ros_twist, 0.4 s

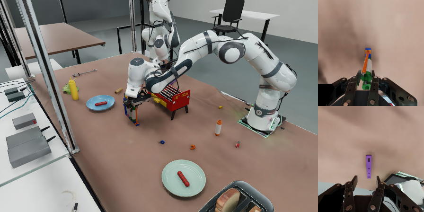R 94 -233 109, -46 -19 -87, 38 -92 0, 53. L 594 -3 103, -2 -26 -97, 100 -7 -1, 28. Camera 1126 908 806, -53 -65 -55, -78 63 0

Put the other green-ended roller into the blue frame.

right_twist: {linear: {x: 0.000, y: 0.000, z: 0.000}, angular: {x: 0.00, y: 0.00, z: 0.00}}
right_gripper: {position: 0.052}
left_twist: {linear: {x: 0.000, y: 0.000, z: 0.000}, angular: {x: -0.02, y: 0.01, z: 0.00}}
left_gripper: {position: 0.042}
